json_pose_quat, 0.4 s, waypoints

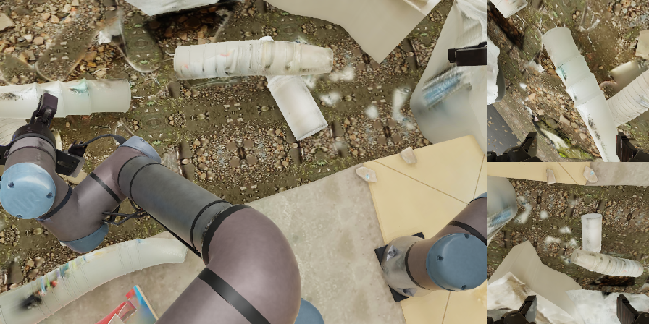R 376 -241 600, 47 2 -88, -3 100 0, 88. L 564 550 328, 70 0 -71, -53 66 -52, 88. Camera 157 393 1251, 20 -24 -95, -33 -93 16
{"right": {"position": [0.376, -0.241, 0.600], "rotation": [0.243, -0.017, 0.970, 0.004], "gripper": 0.088}, "left": {"position": [0.564, 0.550, 0.328], "rotation": [0.345, -0.380, 0.844, -0.156], "gripper": 0.088}}

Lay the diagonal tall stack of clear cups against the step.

{"left": {"position": [0.631, 0.661, 0.232], "rotation": [0.367, -0.508, 0.750, -0.210]}}
